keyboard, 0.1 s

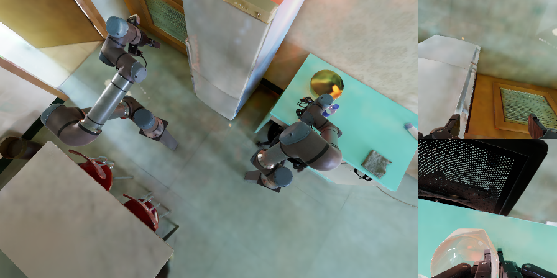R 645 1306 416, 1 100 0, -91 1 40, 10. L -315 936 722, 18 88 44, -92 0 38, 88. Camera 1366, 0 98 20, 100 0 0

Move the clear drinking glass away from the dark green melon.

R> z28
